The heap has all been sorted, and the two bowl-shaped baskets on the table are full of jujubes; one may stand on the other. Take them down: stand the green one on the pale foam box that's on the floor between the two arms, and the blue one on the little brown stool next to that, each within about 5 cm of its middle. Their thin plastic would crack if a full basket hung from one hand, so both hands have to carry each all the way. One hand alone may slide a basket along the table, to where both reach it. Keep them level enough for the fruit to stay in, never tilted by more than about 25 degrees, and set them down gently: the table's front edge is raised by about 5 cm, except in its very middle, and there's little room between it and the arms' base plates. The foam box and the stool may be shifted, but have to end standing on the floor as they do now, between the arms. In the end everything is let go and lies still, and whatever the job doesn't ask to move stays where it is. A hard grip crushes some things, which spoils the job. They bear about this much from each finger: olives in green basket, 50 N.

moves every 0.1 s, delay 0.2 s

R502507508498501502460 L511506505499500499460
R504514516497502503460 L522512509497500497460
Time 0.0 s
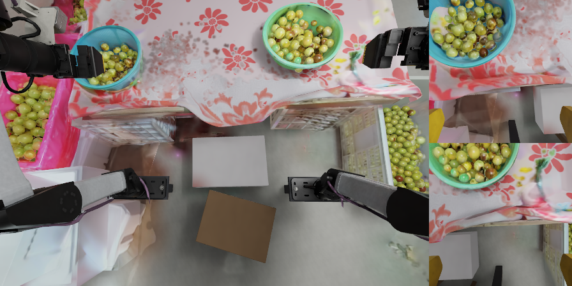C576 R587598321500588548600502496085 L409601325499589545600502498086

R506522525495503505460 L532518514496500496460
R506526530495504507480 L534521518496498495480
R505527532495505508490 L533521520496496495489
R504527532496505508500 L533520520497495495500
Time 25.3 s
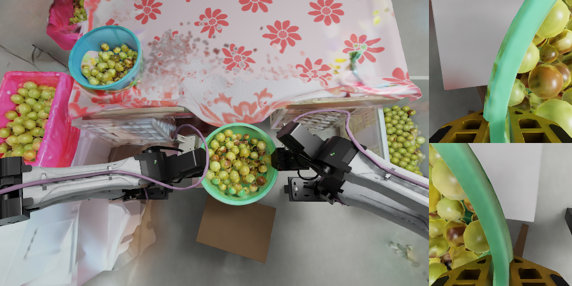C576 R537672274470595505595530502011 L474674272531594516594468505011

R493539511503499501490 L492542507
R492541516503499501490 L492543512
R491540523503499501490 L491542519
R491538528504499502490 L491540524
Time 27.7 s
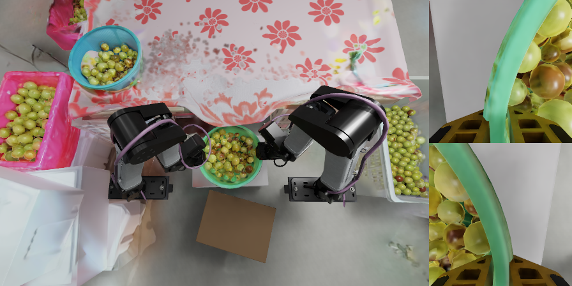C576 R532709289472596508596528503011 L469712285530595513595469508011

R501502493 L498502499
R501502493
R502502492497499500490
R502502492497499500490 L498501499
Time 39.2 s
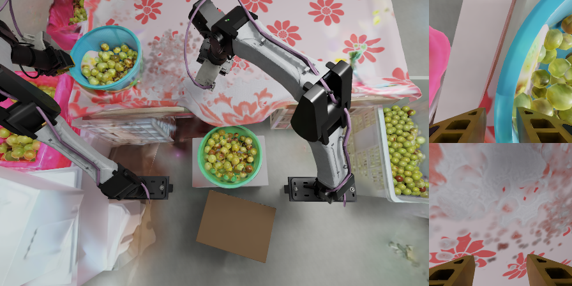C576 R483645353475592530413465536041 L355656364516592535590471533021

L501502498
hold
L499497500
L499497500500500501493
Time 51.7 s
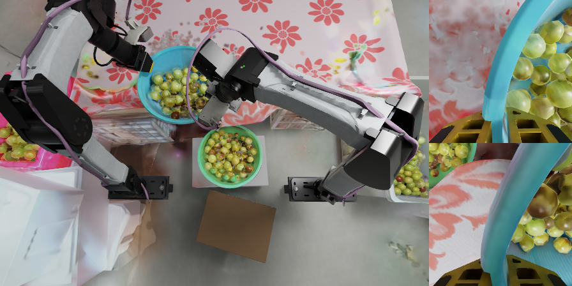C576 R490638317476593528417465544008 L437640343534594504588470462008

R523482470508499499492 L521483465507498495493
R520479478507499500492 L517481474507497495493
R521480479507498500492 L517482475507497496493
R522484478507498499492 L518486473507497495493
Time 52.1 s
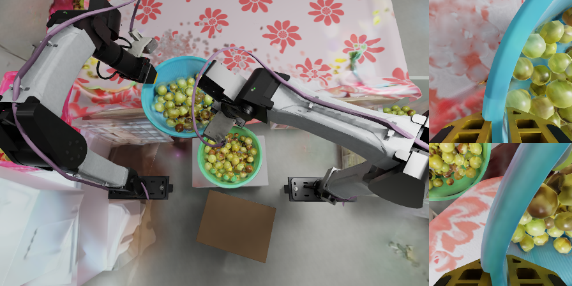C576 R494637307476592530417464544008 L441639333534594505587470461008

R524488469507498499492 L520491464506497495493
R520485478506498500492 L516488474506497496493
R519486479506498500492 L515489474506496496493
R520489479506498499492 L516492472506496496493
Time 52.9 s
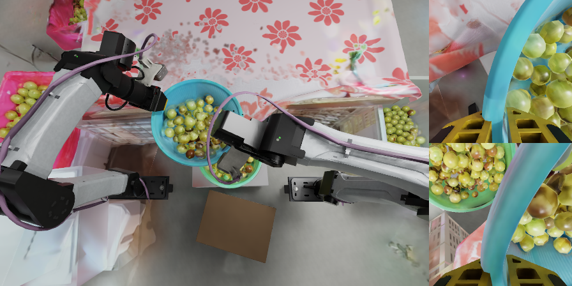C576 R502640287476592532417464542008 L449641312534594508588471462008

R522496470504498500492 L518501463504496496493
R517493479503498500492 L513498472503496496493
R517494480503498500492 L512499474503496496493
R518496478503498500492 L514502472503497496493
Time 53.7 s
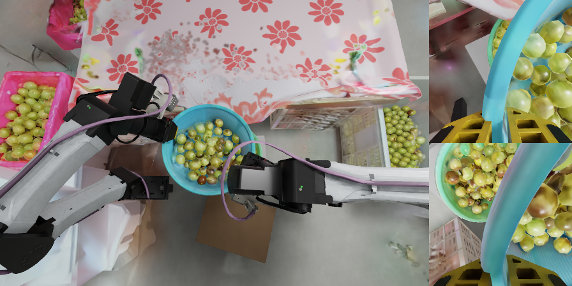C576 R510645268475591534416462539008 L456645292534593511589472463008

R519498475 L514506469501496497493
R518500472500497500492 L513509465499495497493
R518501470 L513510463499496497493
R515498478 L510508472499496497493
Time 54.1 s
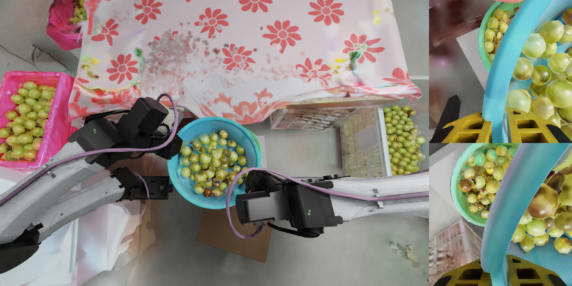C576 R514647259475590536415462537008 L460647283534593514589473463008

R515499477 L509509471498496497493
R515500474498498500492 L510511468498496498493
R517503467 L512514460498496498493
R516505463497499501492 L512516457497496498493
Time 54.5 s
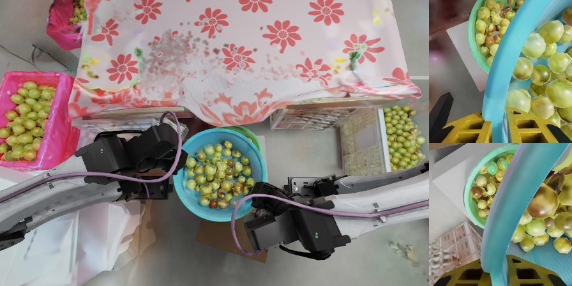C576 R519650251475589538415461535008 L464650274535592517589473463008

R516506462496499501492 L511516456496496498493
R516506462496499500492 L512517456496496499493
R513503472496499499492 L508514466495496499493
R513503471496500499492 L508514466495496499493
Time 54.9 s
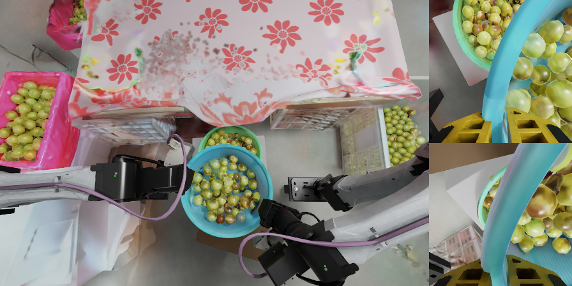C576 R523654239473588538414460533008 L468654261535592519589473464008

R514503467496499499492 L509515462495496499493
R514504464495499499492 L510516458494496499493
R514503463494500499492 L510515458493496499493
R511500465493500499492 L507512461492497499493
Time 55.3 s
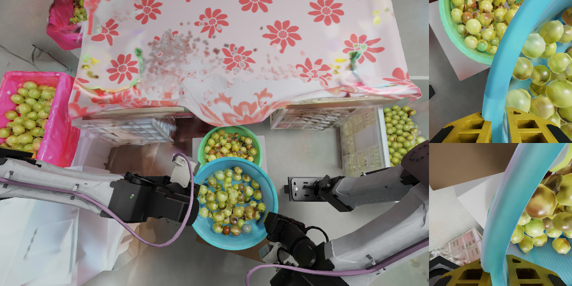C576 R528659231472587540414459530008 L472658252535591522590474465008

R509498467493500499492 L505510464492497500493
R507497470492501499492 L504508468492498500493
R506495475492501499492 L503505472492498501493
R505494477493501499493 L501504476492498501493
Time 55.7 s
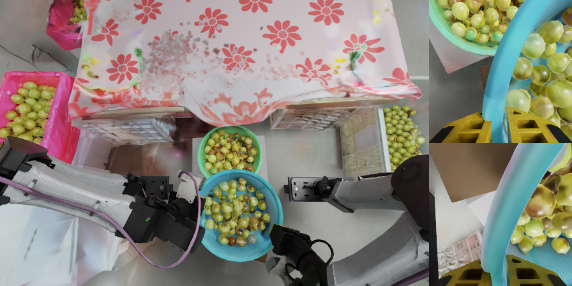C576 R531663223471587540413459528008 L475663243536591523590473466008

R504493479493501499493 L501503478492498501493
R504493480493502499493 L500503479492498501493
R504492481493501499493 L500503479492498501493
R504492481493501499493 L500503479492498501493
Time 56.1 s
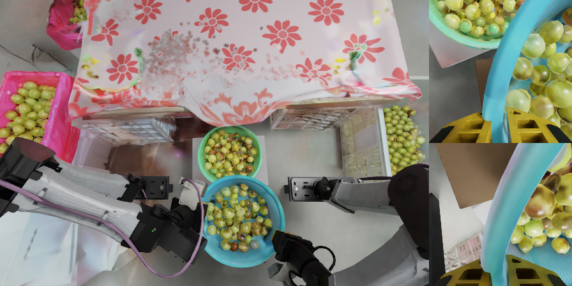C576 R532664220471587539413459528008 L476664240536591523590473467008

R504492481493501499493 L500503479492498501493
R503492482493502499493 L499502481493498501493
R502491485493502499493 L498501484493499501493
R501490487493502499493 L498500486493499501493
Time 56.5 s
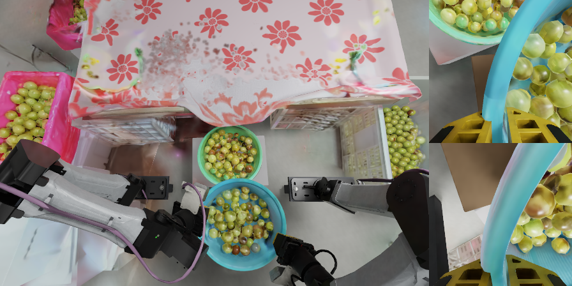C576 R533665217471587539413459528008 L477665237536591523590473467008

R501490488493502499493 L497500488493499501493
R501490488493502499493 L497500488493499501493
R501490488493502499493 L498500488493499501493
R501490490493502499493 L497500489493499501493
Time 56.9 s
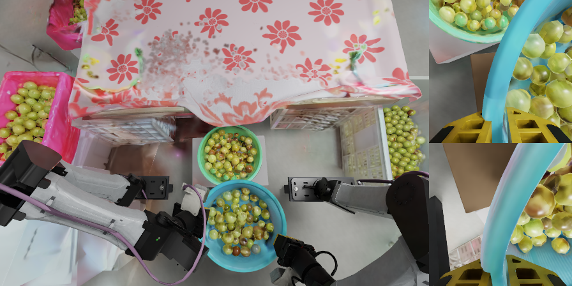C576 R533665217471587539413459528008 L477665237536591523590472467008

R501492493495501499493 L497500492494499501493
R501494496496501499493 L497501496496498501493
R501496499 L497501498497498501493
R501497501 L497501500
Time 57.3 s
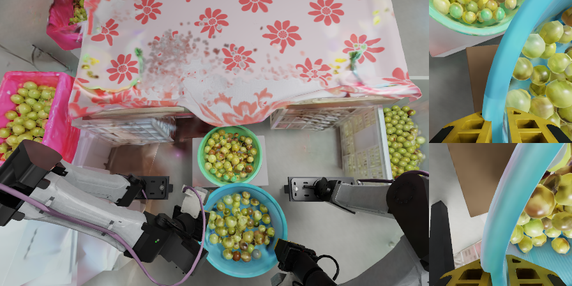C576 R533663214472589535413461530008 L478664234536591518590470468008

R500498502 L496501501
R500499502 L496502502
R500500502 L496502502
R500500503 L496502502
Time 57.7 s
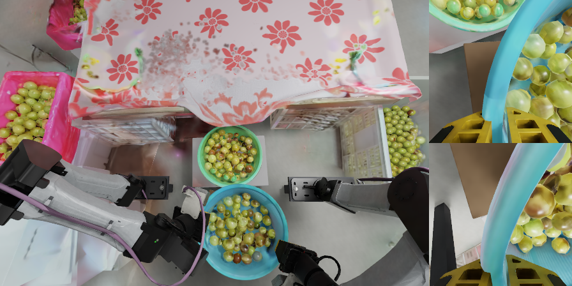C576 R533662214472590533413462531008 L478664234537591517590470469008

R500500503 L497502502
R500501503 L497502502
R500501502 L497502502
R501501502 L497502502
R501501502 L497502502
R500508502 L498510502
R500516502 L499517501
R501530501 L500532501
R501543501 L501543501
R501540500 L500539501
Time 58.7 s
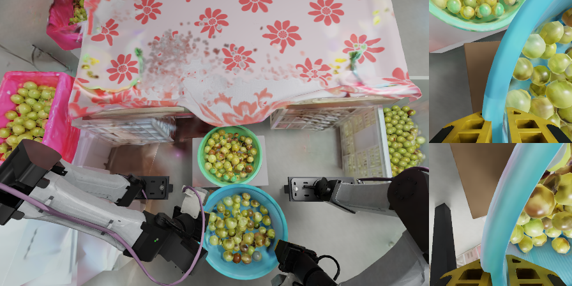C576 R533664214472590533413462531008 L478667234537591517590469470008

R501537499 L500536500
R500532498 L500532499
R501532498 L500531499
R501527499 L499527499
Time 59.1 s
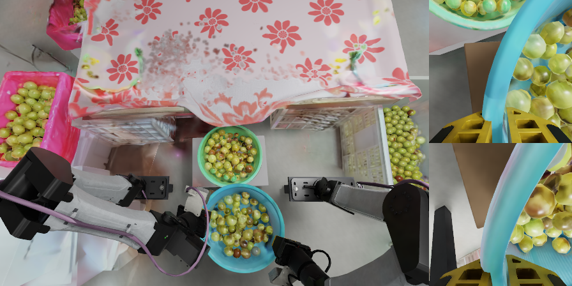C576 R534675214473590534412463530008 L478677234537591519590470470008

R500523499 L499523499
R500521500 L499520500
R500520500 L498518501
R500518501 L498516501
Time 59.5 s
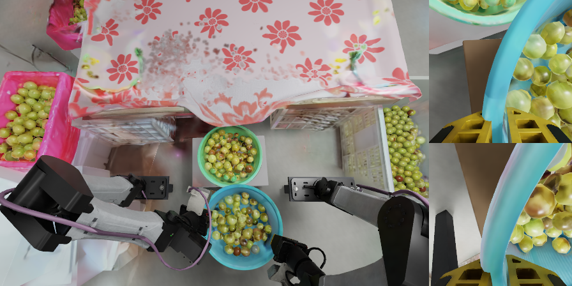C576 R534680214474591533412463531008 L478683234537591518590470470008

R500517502 L498515501
R501517503 L498516501
R501517503 L498516501
R501515503 L498514501
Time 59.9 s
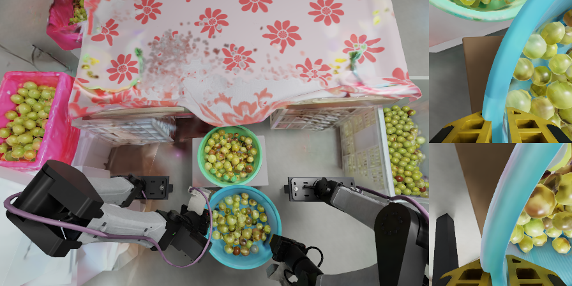C576 R534683213474591533412463531008 L478686233536591517591470470008

R501512503 L498510502
R500510503 L498508502
R500509504 L497507502
R501509504 L497507502
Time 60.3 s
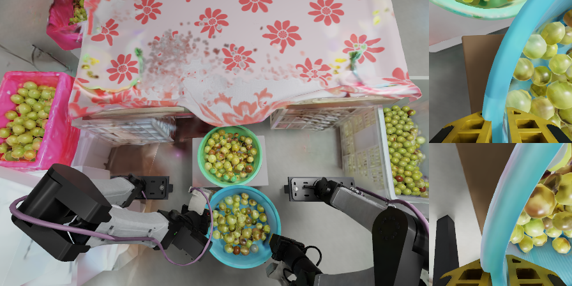C576 R534685213474591533412463531008 L478688233536592517591470470008

R501509504 L498507502
R501508504 L498506503
R501508504 L498506502
R501507504 L497505502
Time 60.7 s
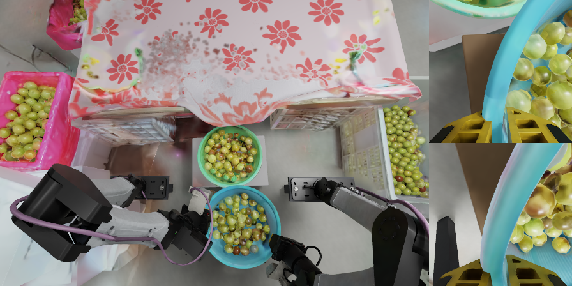C576 R534685213473590533413462532008 L478688233537591517591469470008

R501507503 L497504501
R501507503 L497504501
R501507503 L497504501
R501507503 L498504501
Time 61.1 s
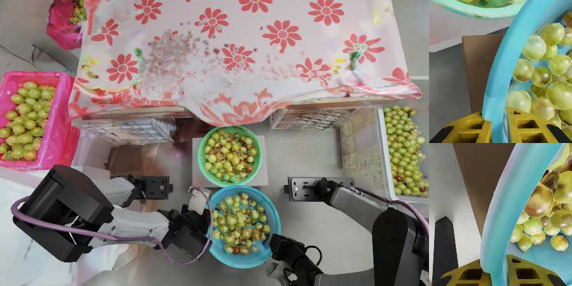C576 R534685213472590533413461532008 L478688233537591517590469471008

R501507503 L498504501
R501507503 L498503501
R501507503 L498503501
R501507503 L498503501
R501507503 L498503501
R501507503 L498503501
R501507503 L498503501
R501502501 L499501501
R500498500 L499498500
R500498500501499499523 L499498500501502502523
R500498500501499499523 L499499500501502502523
R500498499502496498517 L501498500501502501518
R500499495502490497500 L509495497500501497500
R499499493502488497500 L509494497500501497500
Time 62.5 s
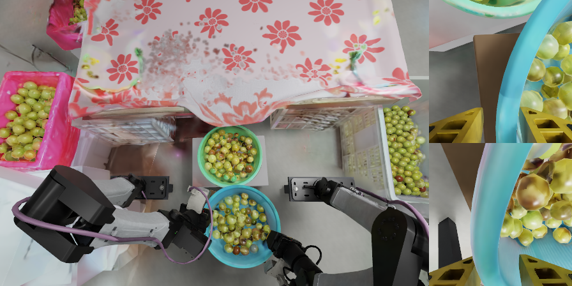C576 R534685215474590536418459541030 L476690234532593518592474470030

R499499493501488497500 L509494497500501497500
R498495492501488497500 L510491496500501497500
R498491492501489497500 L511487494499501496500
R500485491501490498500 L510481493499501496500
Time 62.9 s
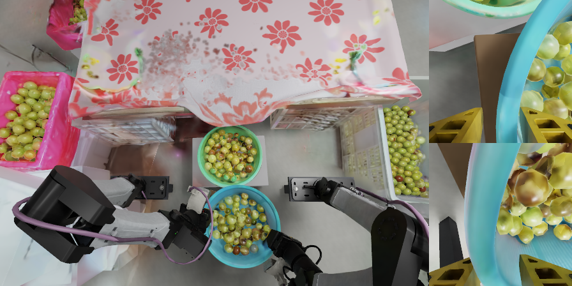C576 R534685215474589536418460540030 L476689234532593519592475470030

R502480492501491498500 L509476492499501496500
R504474491501492498500 L505470491499501496500
R505469491500493498500 L502466492499500496500
R508458489500493498500 L494457492499500496500
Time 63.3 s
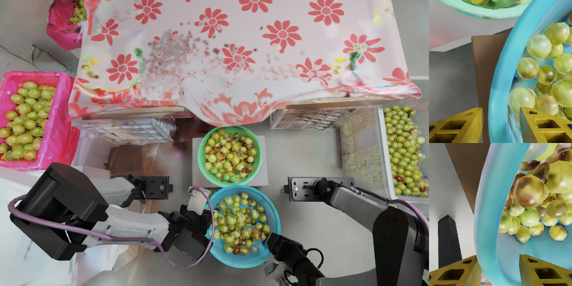C576 R534681213473589536416460537030 L477685233532593518592475470030

R512450489501494498500 L490448493500500497500
R515441488502495497530 L486440496500500498530
R517437491502496497530 L483436500501500499530
R517444497504496496516 L480446503503498499517
